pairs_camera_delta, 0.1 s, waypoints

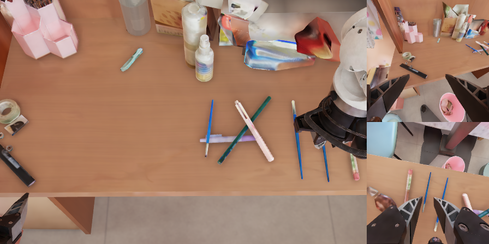R 247 30 725, 4 48 88, -99 15 -4, 24. L -281 111 638, 24 -41 88, 96 22 -15, 80. Camera 703, -4 -47 -88

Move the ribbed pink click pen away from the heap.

R: position x=-36 y=-2 z=-6 rotation rx=-0.2 ry=-2.4 rz=-4.4 grip=+1
